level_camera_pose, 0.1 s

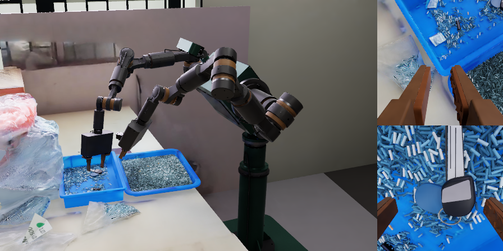R -396 799 1681, -11 99 -12, 61 17 78, 65. L -239 644 1457, -49 87 10, 26 3 97, 14. Base. Head 0 62. Camera 840, 0 34 94, 100 0 0
R401700670489599488561517578065 L440661614451587510526503597014 B500500500 E500500

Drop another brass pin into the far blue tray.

R404694671489599488562516577065 E500499
